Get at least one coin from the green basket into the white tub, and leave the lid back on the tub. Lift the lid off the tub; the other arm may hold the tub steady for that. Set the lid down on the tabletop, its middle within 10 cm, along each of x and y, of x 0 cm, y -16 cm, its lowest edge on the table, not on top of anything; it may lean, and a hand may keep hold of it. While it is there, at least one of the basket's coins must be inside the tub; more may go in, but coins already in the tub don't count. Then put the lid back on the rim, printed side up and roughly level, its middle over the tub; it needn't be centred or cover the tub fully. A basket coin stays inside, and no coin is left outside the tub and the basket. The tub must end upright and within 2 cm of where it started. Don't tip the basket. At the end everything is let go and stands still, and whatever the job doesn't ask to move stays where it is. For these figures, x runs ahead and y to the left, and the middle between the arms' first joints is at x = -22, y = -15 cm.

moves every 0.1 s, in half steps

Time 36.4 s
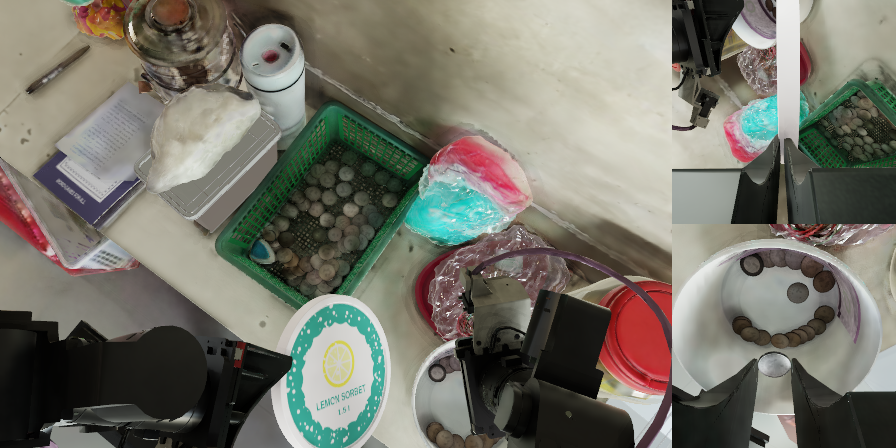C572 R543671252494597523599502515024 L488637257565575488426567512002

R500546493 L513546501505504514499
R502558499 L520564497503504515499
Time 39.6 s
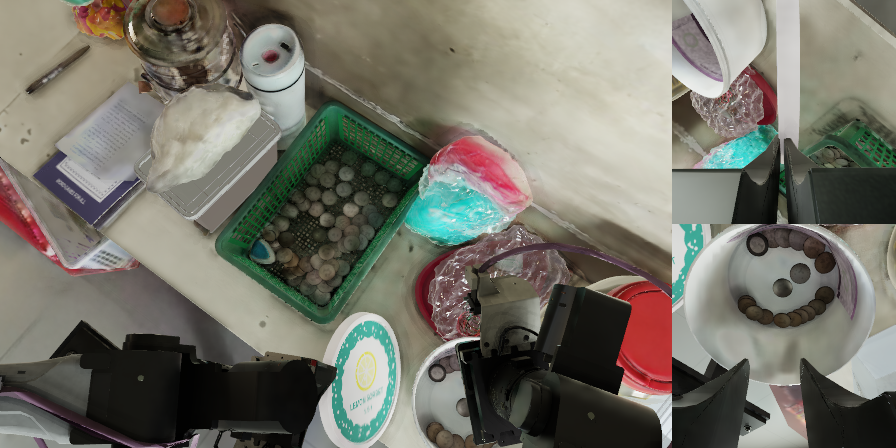C572 R543664250493598519599504517037 L498665256555583490419556516002

R504448512512500496500 L495510496
R503450510512500496500 L495510496
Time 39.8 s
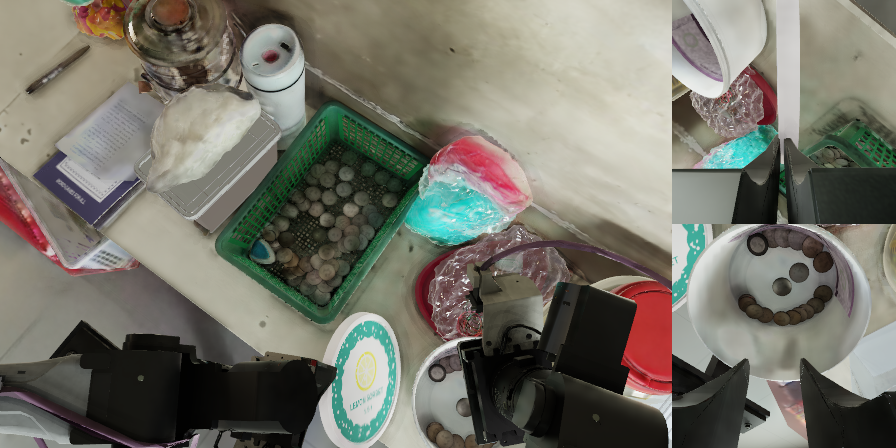C572 R543661251493598520599503517037 L498665256555583490419556516002

R503450510509500496500 L493510498
R503452510509502496500 L494510499
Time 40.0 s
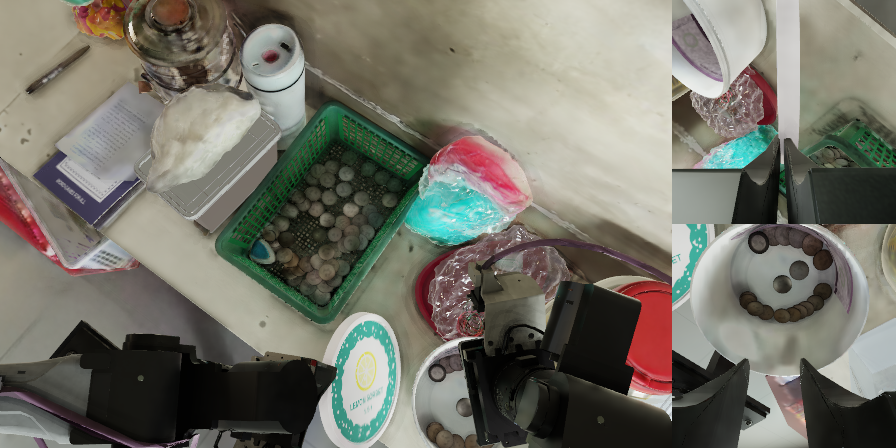C572 R543659251493598520599503517037 L498665256555583490419556516002

R503456510510502497500 L494510499
R503466508509502496500 L495510496
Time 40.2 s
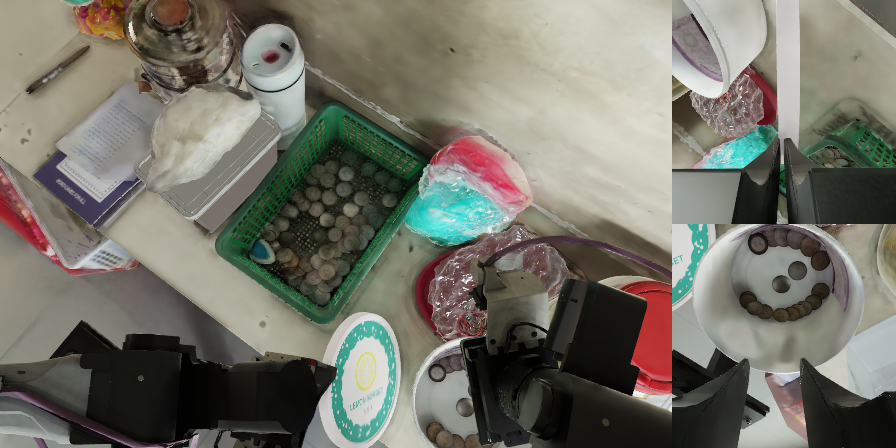C572 R543658251494598521599503517037 L498665256555583490419556516002

R503470508508502497500 L495510496
R503472508508502497500 L493510498
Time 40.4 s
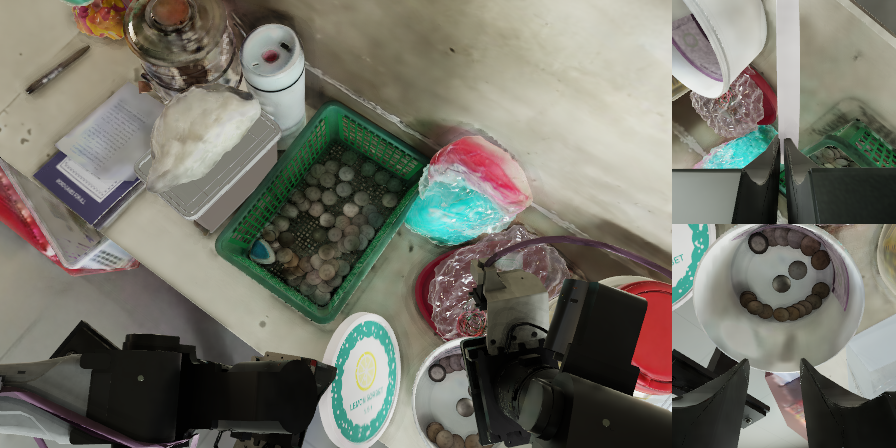C572 R543658251493598520599503517037 L498665256555583490419556516002

R503472508509502496500 L494510499
R501474509508502497500 L494510499
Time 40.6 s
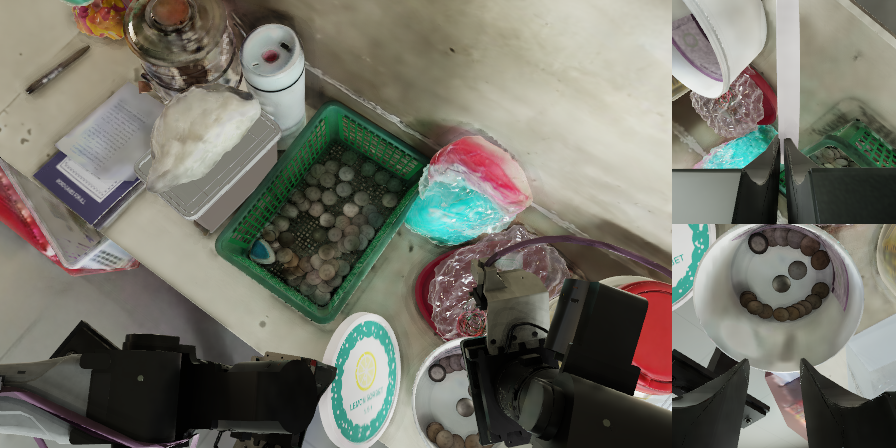C572 R543658251494598521599503517037 L498665256555583490419556516002

R501474509508502497500 L495510496
R502476506508502497500 L495510496
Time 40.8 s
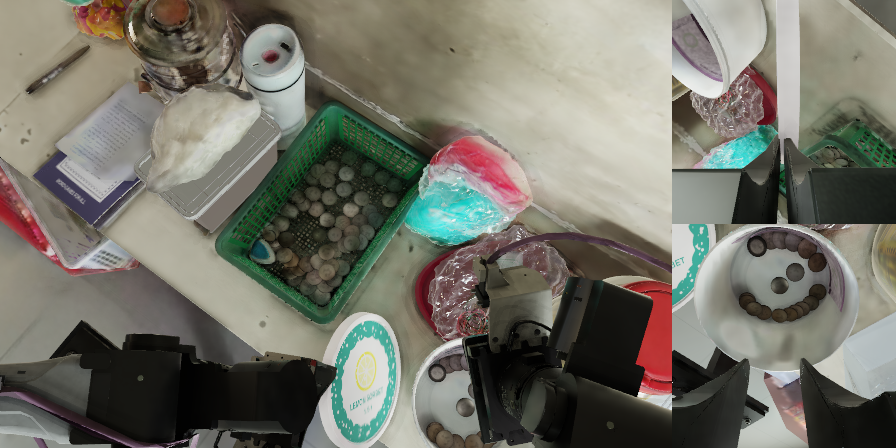C572 R543656252494597522599502517037 L498665256555583490419556516002

R501484502506502498500 L495510496
R500490500 L494508499
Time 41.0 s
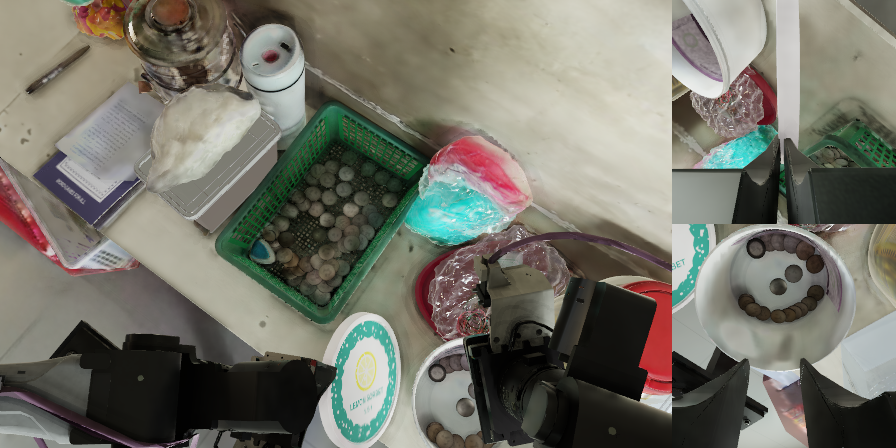C572 R543655252495597523599502517037 L498665256555583490419556516002

R500494500 L494510499
L494508499
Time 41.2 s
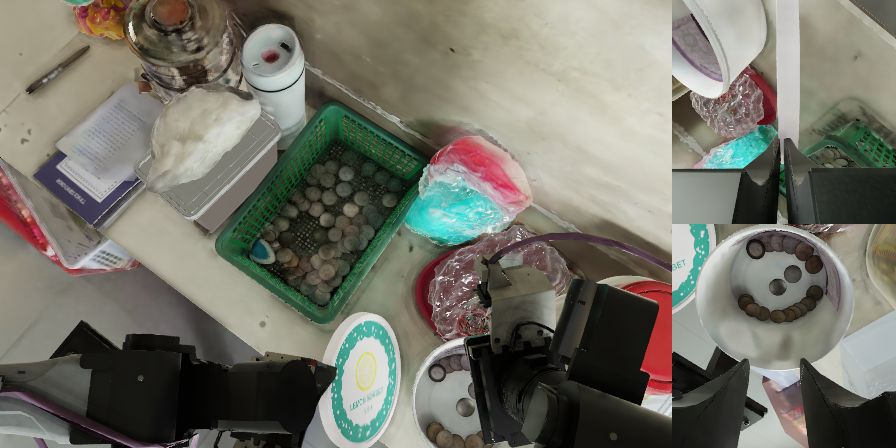C572 R543655252495597524599501517037 L498665256555583490419556516002

L495508496
L495508496
R504482495 L493488498
R509466489503500498500 L490466500
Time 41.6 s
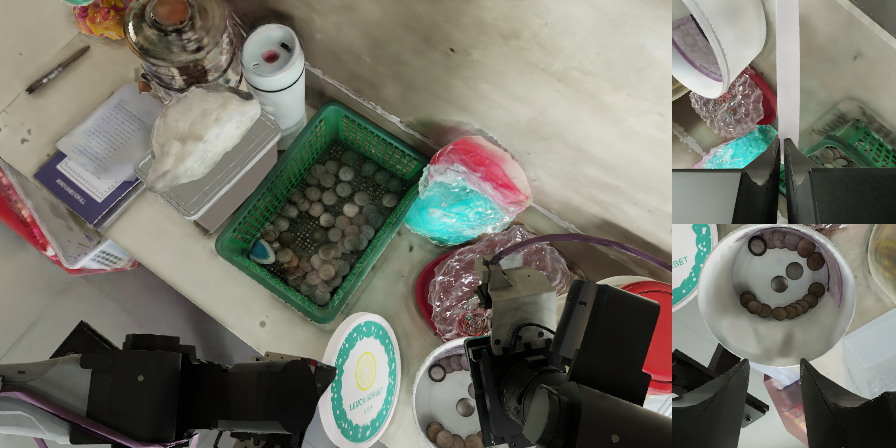C572 R543654251495597523599502516037 L498665256555583490418556516002

R517444485508500497500 L481420501498500497499
R523432481509498496500 L478376504496500488498
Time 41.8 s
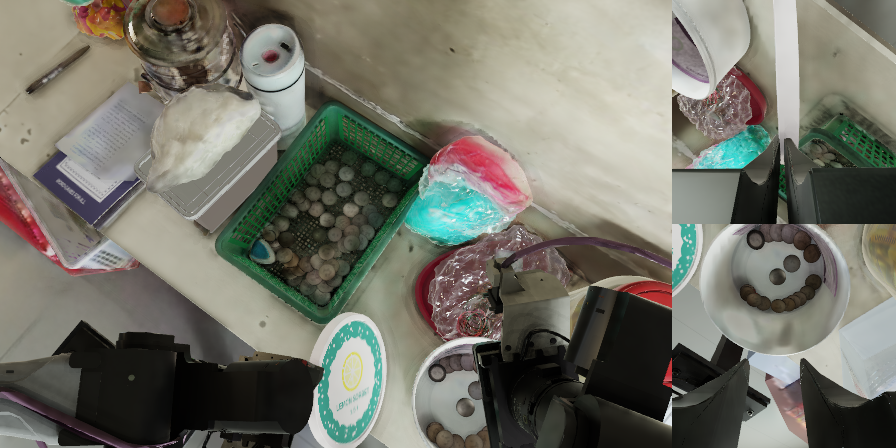C572 R544648249496597525599501514037 L493663256547587489414549516002

R521444487509496496500 L488356504496500474498
R515462494508494497500 L502350506496500461499
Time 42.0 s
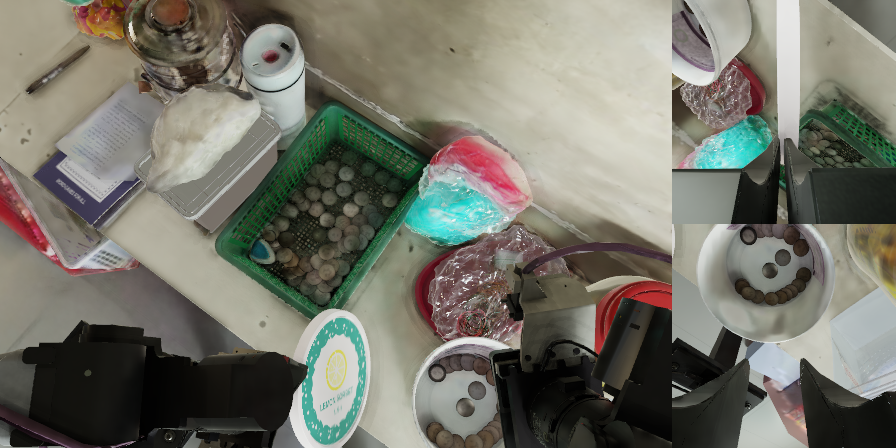C572 R546643248498596528599499513037 L490657256548587489414549515002

R508480494504492499500 L502356506496500461499
R503490498501492502500 L504386505498502470499
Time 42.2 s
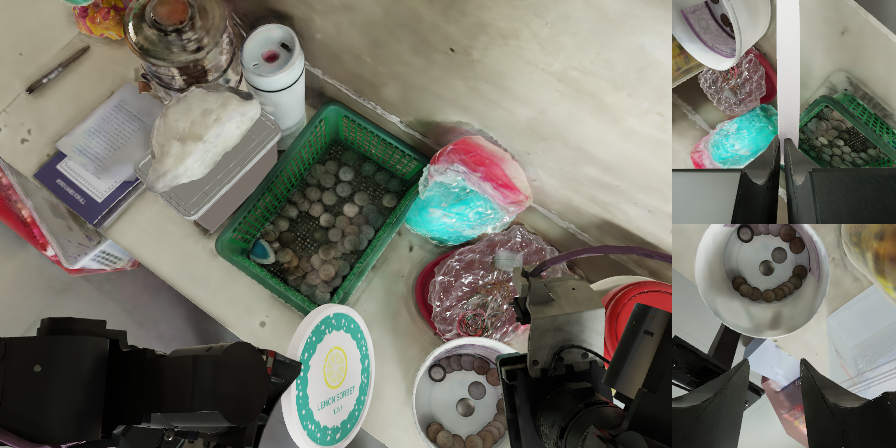C572 R547641247498596528599498513037 L489648257554583488418556514002

R501496502501492502500 L514398502496502461499
R500500503501494502500 L519408499496502454499
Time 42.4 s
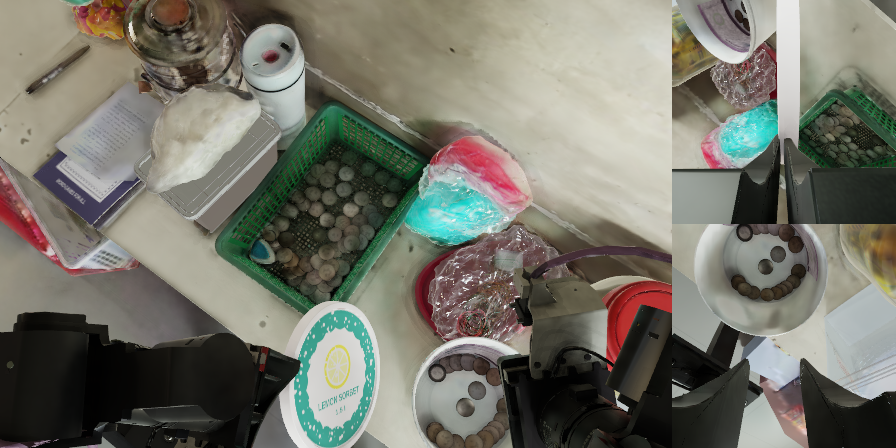C572 R547640247499596529599497514037 L489645257557581487420558513002

R498502504 L536428496495502442499
R498504504 L546462491492500441499
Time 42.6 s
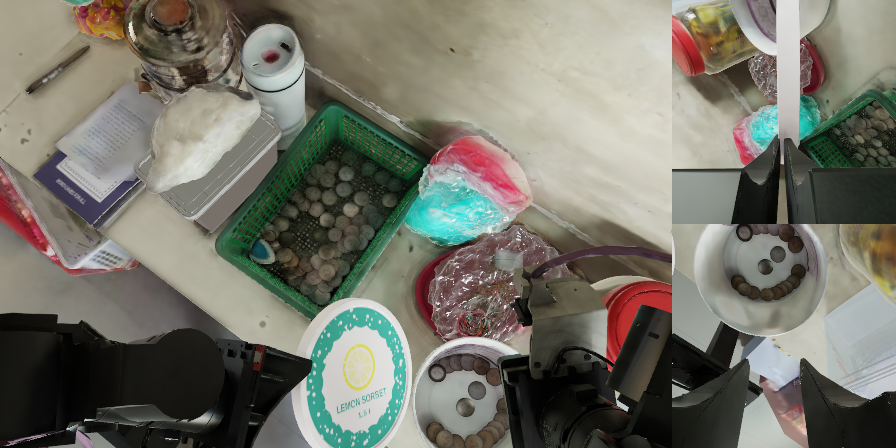C572 R547640247499596529599497514037 L493639257570570486431571513002

R498504504 L552506490492500451499
R498504504 L555522487491498457499
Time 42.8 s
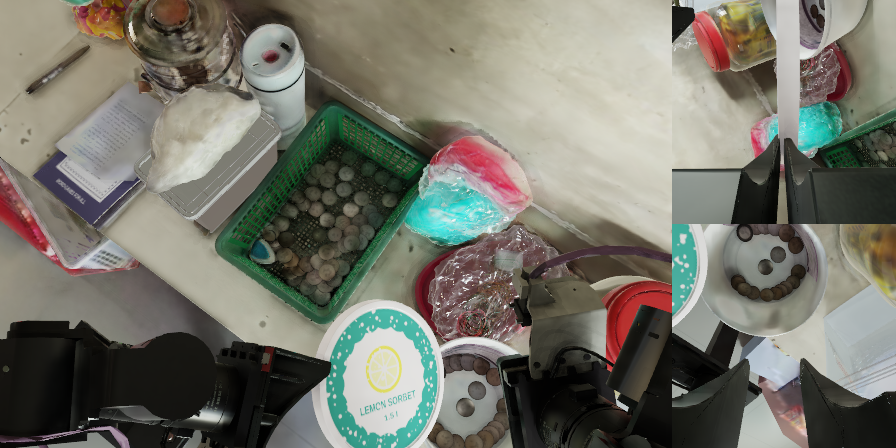C572 R547640247498596529599497515037 L499641256582556485445583512002

R500504503 L546520489491498467499
L546520489489500468499
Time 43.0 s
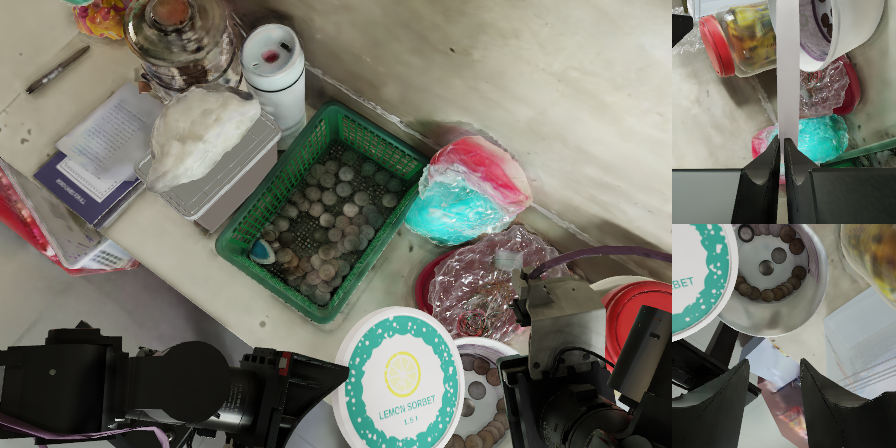C572 R547640247498596529599498516037 L503646255586549483453587510002

L556514489490498463499
L557522486491500467499
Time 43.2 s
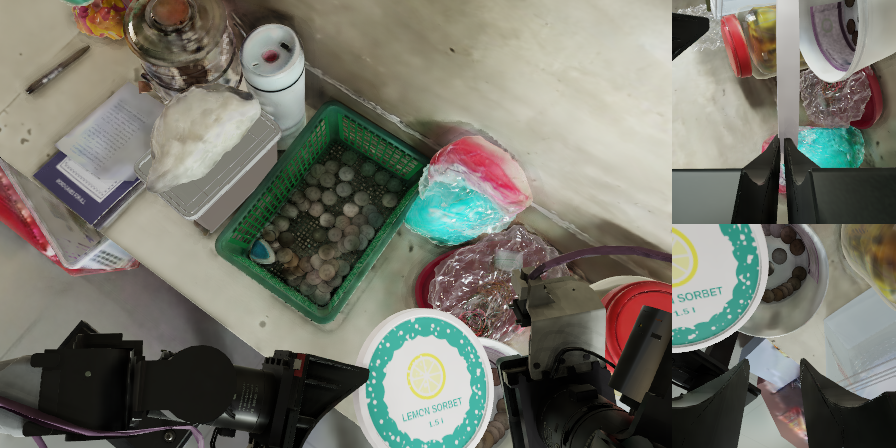C572 R547640247497596529599498516037 L507647255590540483461592509002

L554534486492500471499
L559532489492498469499
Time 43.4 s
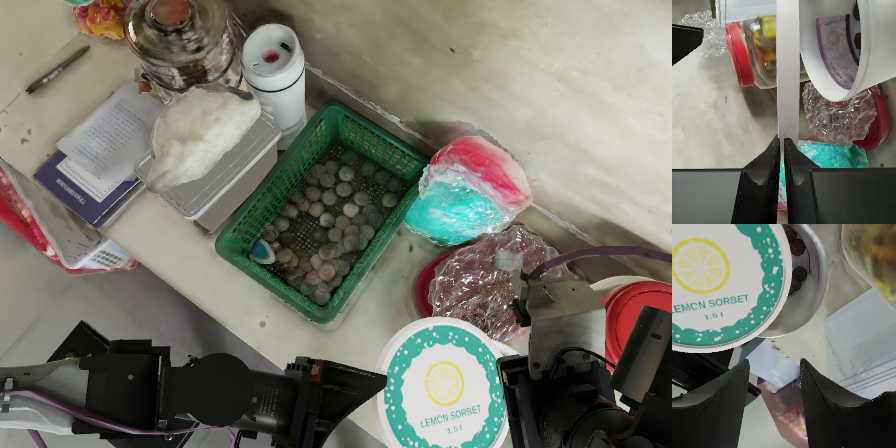C572 R547640247497596529599498516037 L514654253593530481471595507002

L557534490492496471499
L547534493492496479499
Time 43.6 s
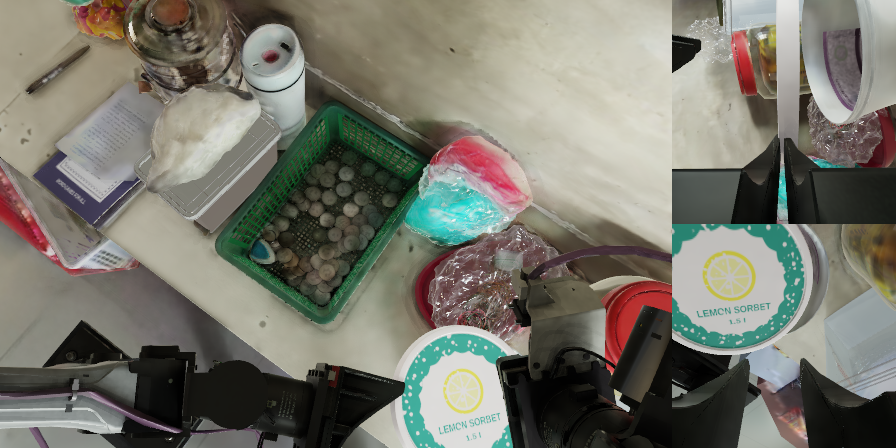C572 R547640247497596529599498516037 L518659251595523479478597506002

L540532498493494480499
L527520503495494486499
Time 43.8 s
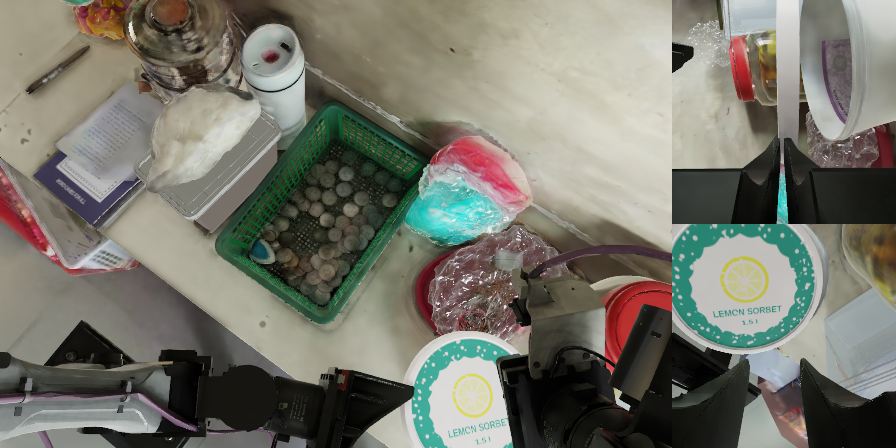C572 R547640247497596529599498516037 L520661251596518478482598504002

L516516505497494492499
L509500506499494491499
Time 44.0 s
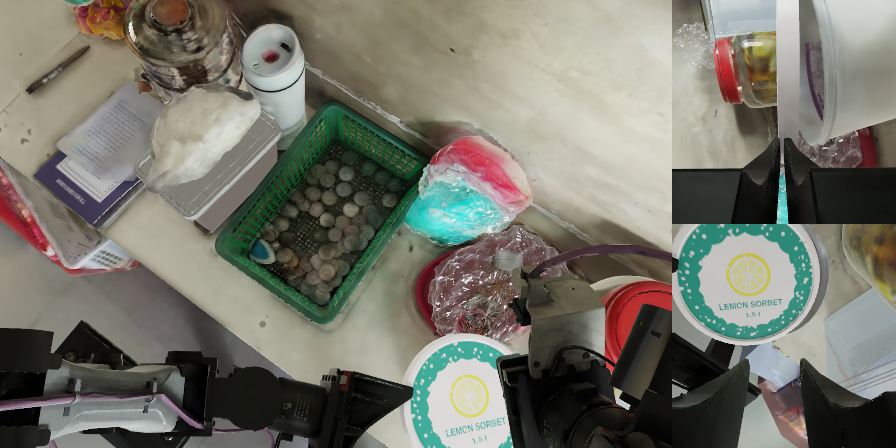C572 R547641247497596529599498516037 L521667250596520478481598504002

L512490506497494490499
L512490506499494491499
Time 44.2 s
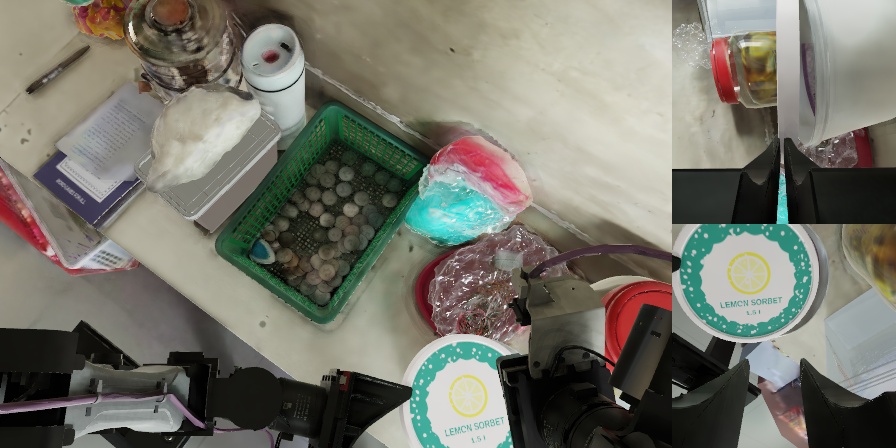C572 R547641247497596529599498516037 L521668250596519478481598504002

L512486506499494491499
L512490506499494491515
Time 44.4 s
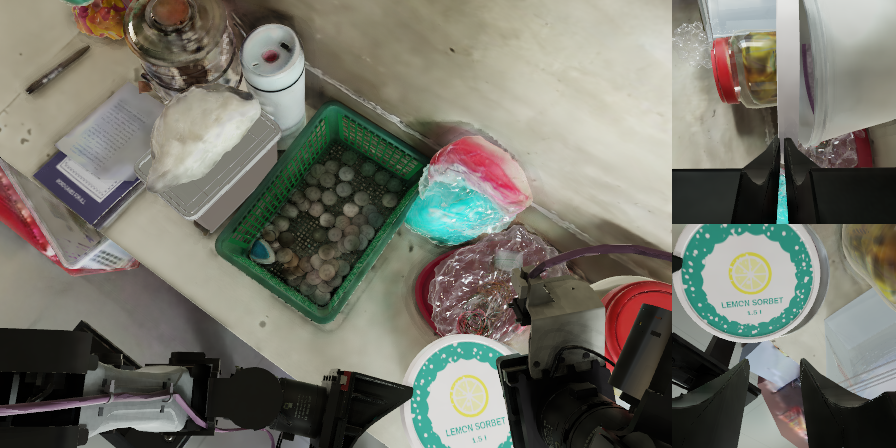C572 R547641247497596529599498516037 L521669250596518478482598503004

L512494506500494493515
L512500506500494493529
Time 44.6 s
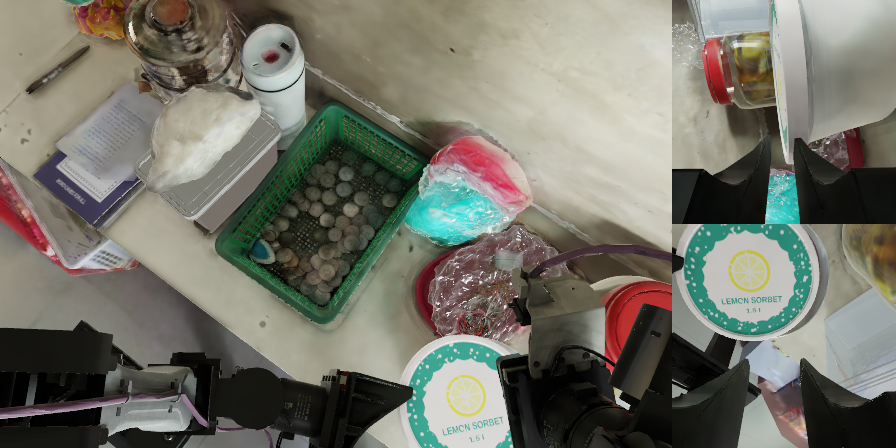C572 R547641247497596529599498516037 L521671250596519478481598503020

L512494506500494490518
L512496506499494491528
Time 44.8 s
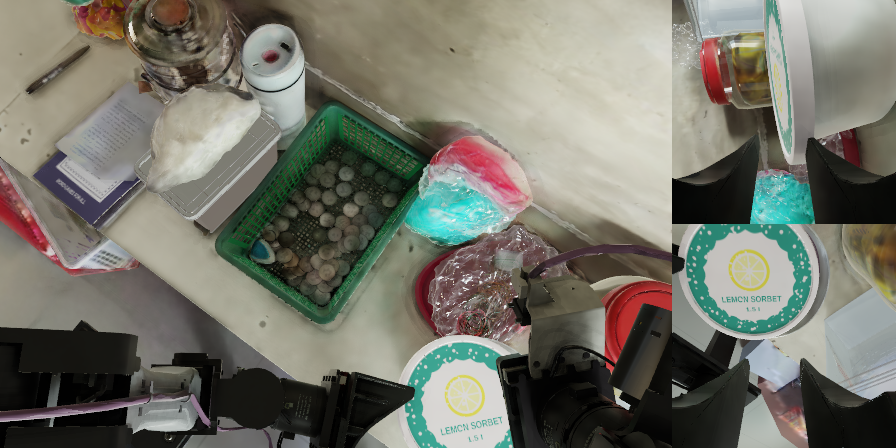C572 R547641247497596529599498516037 L520673251596519479481598503038

L510496507499494491519
L510488507500494490511
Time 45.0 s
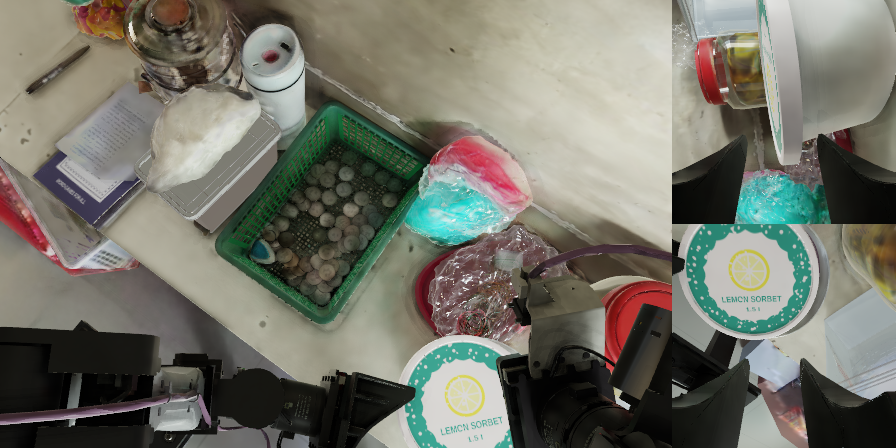C572 R547641247497596529599498516037 L520674251596519479481598503052

L508484507499494491500
L484474512500494497500
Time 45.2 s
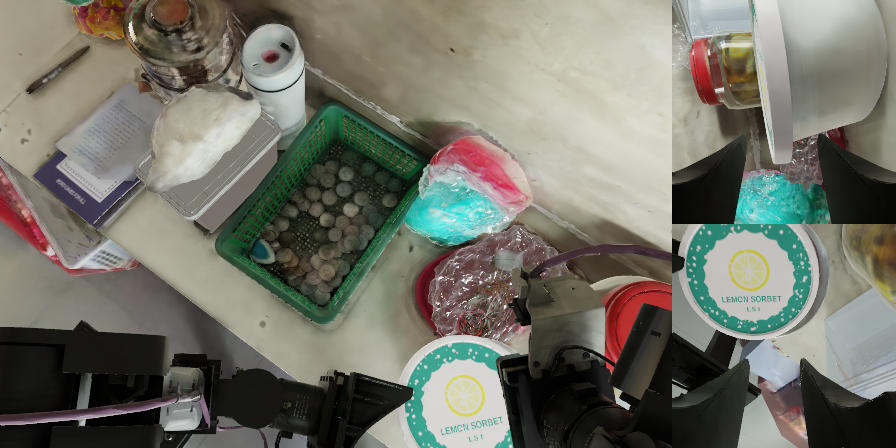C572 R547641247497596529599498516037 L519677251595522479478598503052

L465468516501494502500
L466454518502494496500
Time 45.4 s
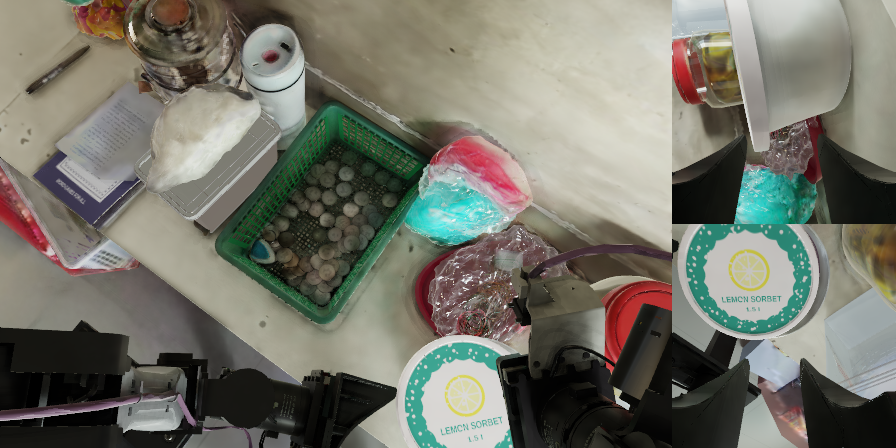C572 R547641247497596529599498516037 L514678251594528479472596504052

L487426517503494490500
L499428516504496495500
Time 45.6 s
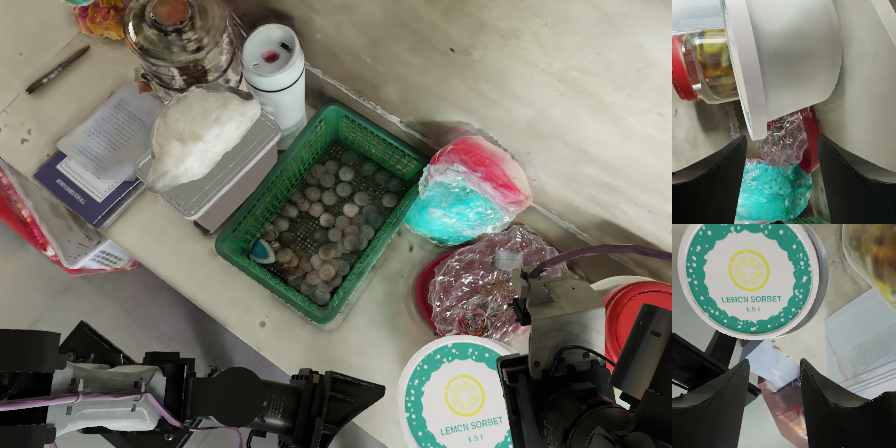C572 R547641247497596529599498516037 L510678251592533479467594504052

L507412512505496486500
L518404511504498482500
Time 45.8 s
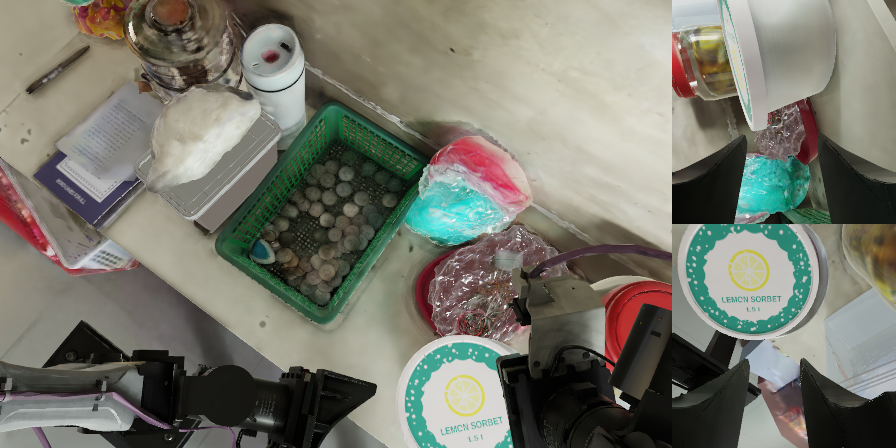C572 R547641247497596529599498516037 L508677252591536480464593504052

L523408511504498482500
L524410510504498482500
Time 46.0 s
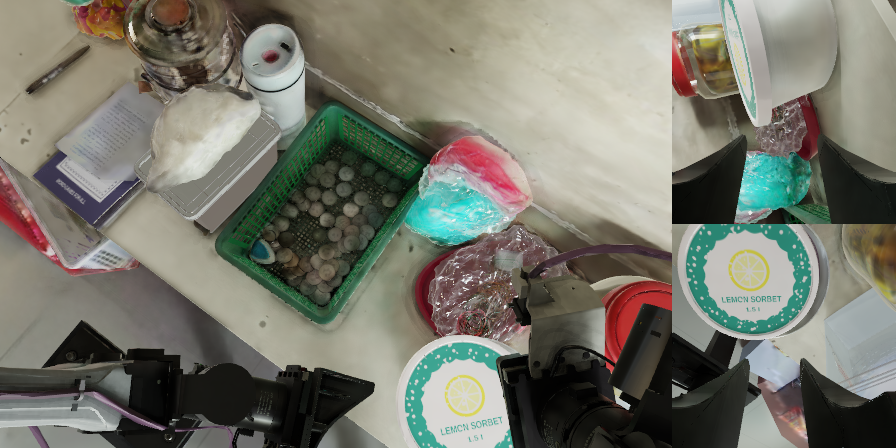C572 R547641247497596529599498516037 L507675252591538480463593504052

L526410508503498480500
L523414508504498482500
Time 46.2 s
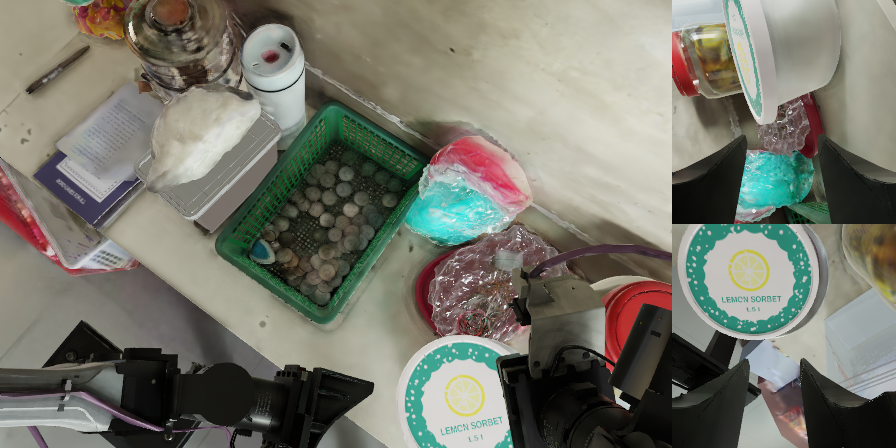C572 R547641247497596529599498516037 L507674252590538480462592505052

L521414509503498483500
L523416508504498482500
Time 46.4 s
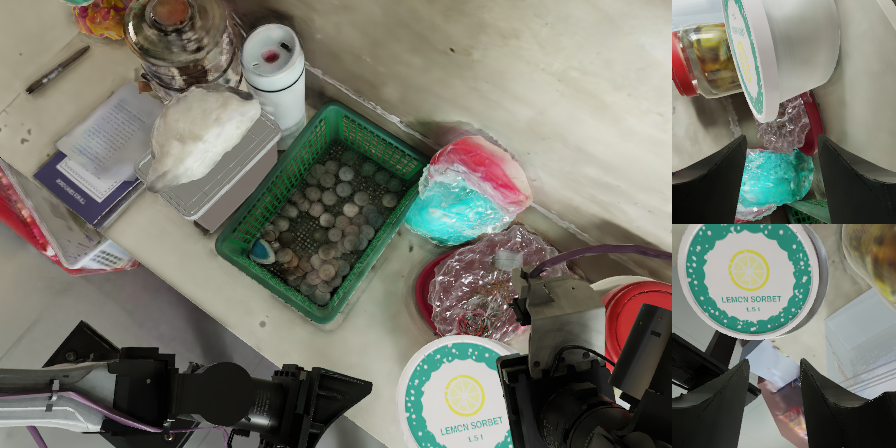C572 R547641247497596529599498516037 L506672252589540480460592505052

L526418508502498479500
L527426507502498479500
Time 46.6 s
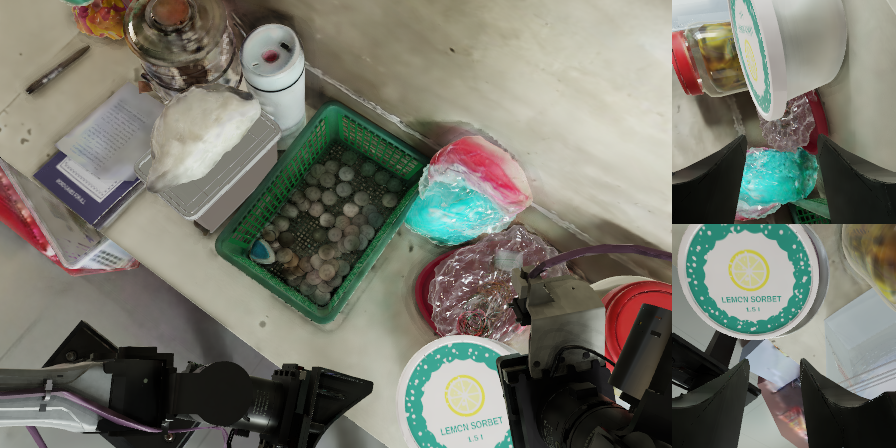C572 R547641247497596529599498516037 L507671252590539480461592505052

L525432507501498482500
L525434507501498482500
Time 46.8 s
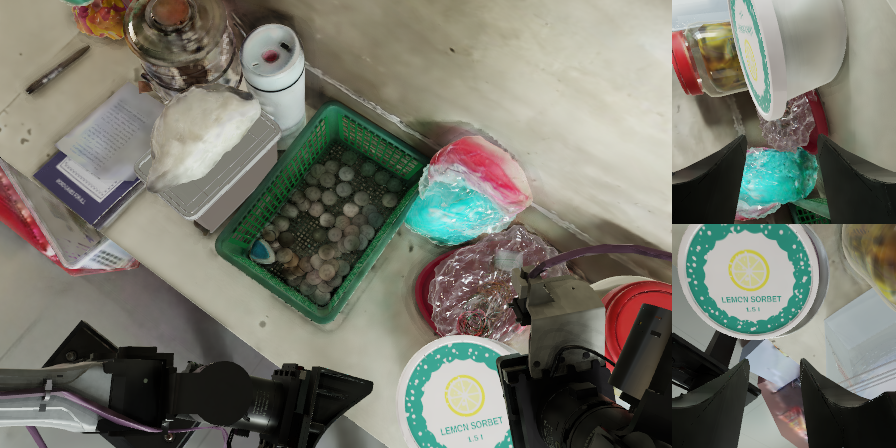C572 R547641247497596529599498516037 L507671252590539480461592505052

L525432507503498480500
L520442507503498483500
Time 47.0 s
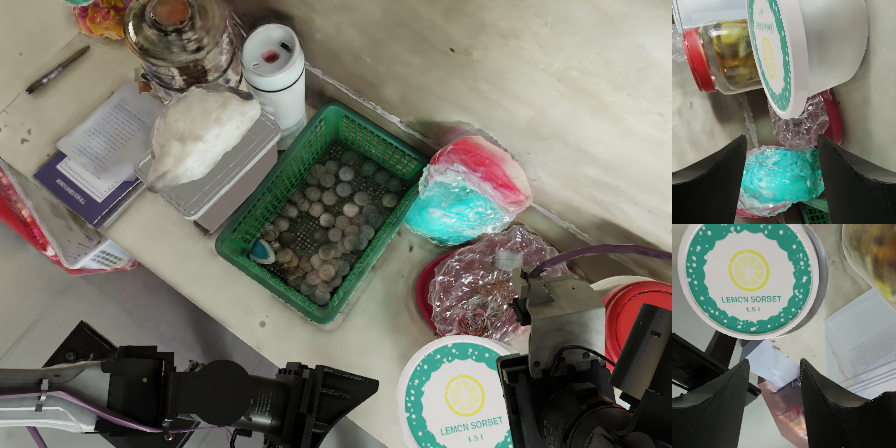C572 R547641247497596529599498516037 L509666253591535481465593506052

L511464505502498489500
L507482502
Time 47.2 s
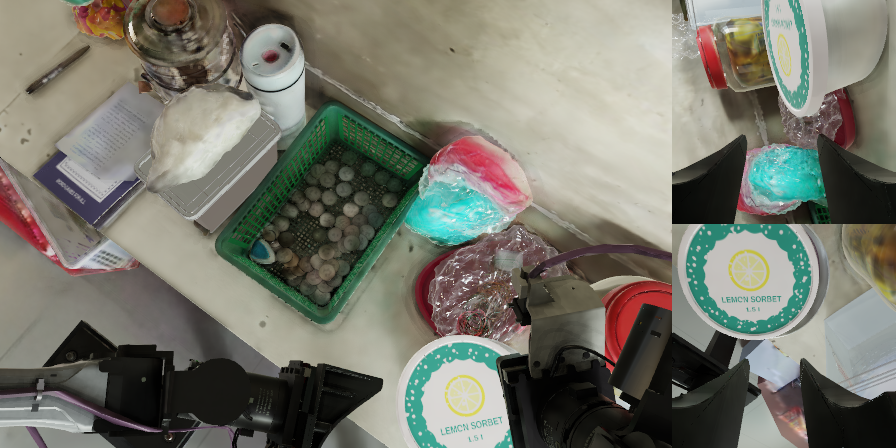C572 R547641247497596529599498516037 L509664253592533481467594506052

L504492502
L501496502
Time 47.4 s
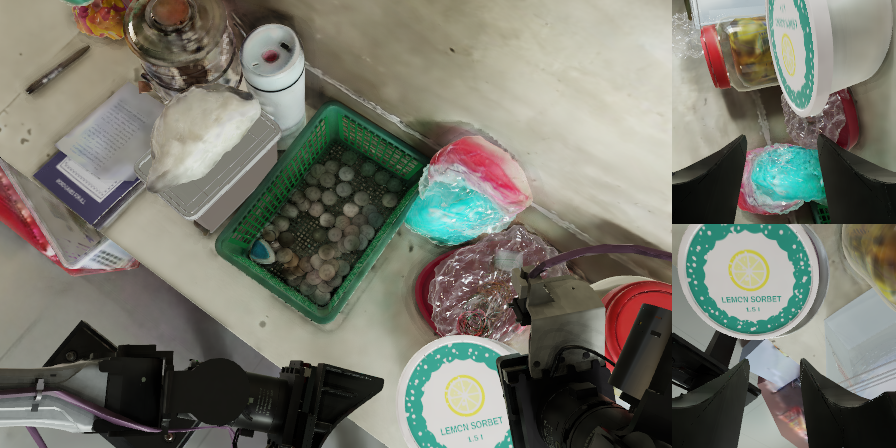C572 R547641247497596529599498516037 L510663253593532481468595506052

L501498502
hold
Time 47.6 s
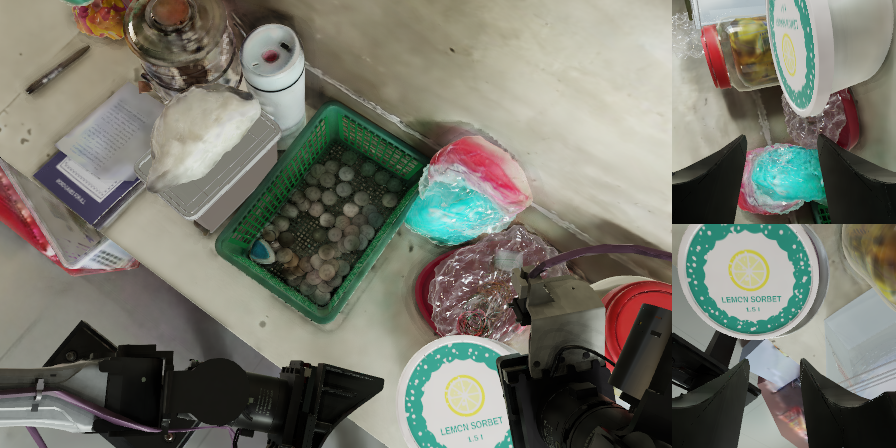C572 R547641247497596529599498516037 L510663253593532481468595506052

hold
hold
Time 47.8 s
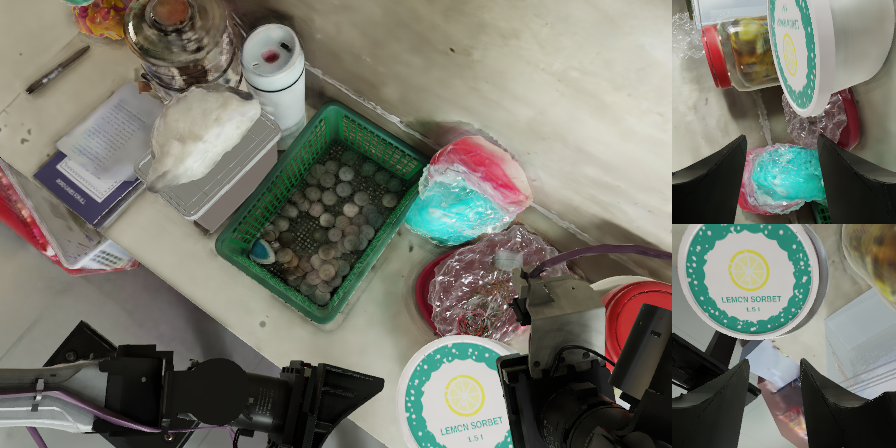C572 R547641247497596529599498516037 L510663253593532481469595506052

hold
hold
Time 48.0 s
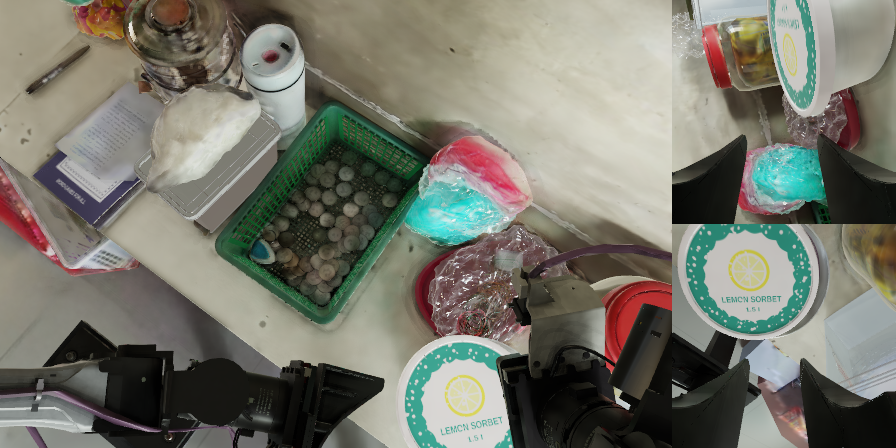C572 R547641247497596529599498516037 L510663253593532481469595506052

hold
hold
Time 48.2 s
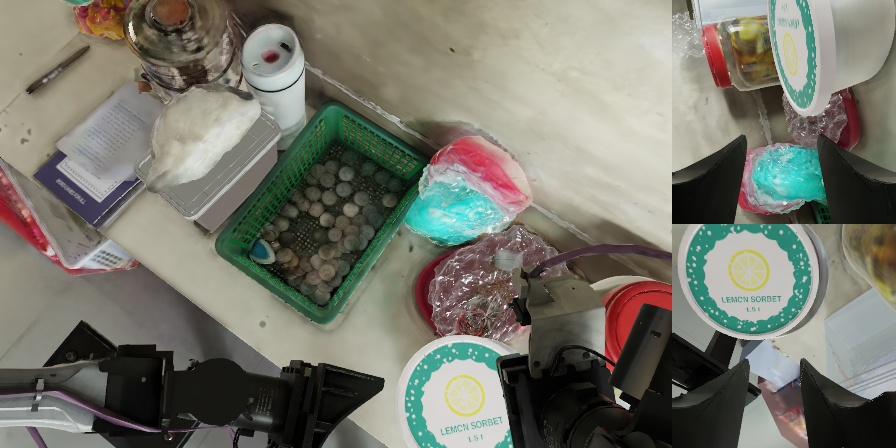C572 R547641247497596529599498516037 L510663253593532481469595506052

hold
hold
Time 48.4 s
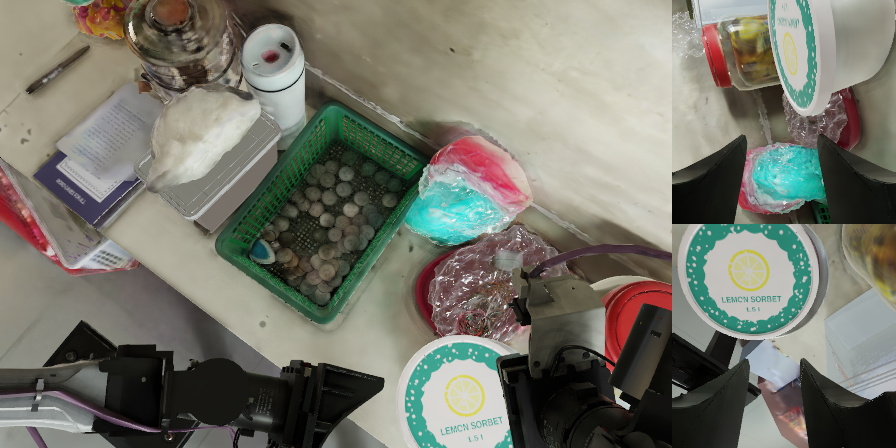C572 R547641247497596529599498516037 L510663253593532481469595506052

hold
hold
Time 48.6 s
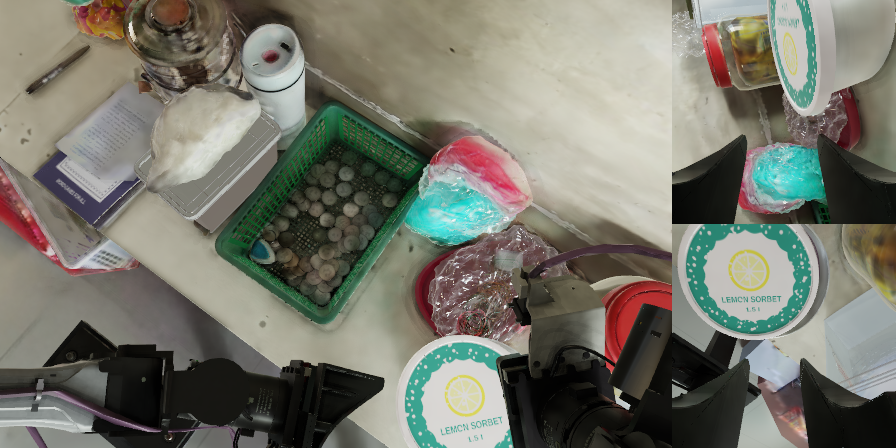C572 R547641247497596529599498516037 L510663253593532481469595506052

done
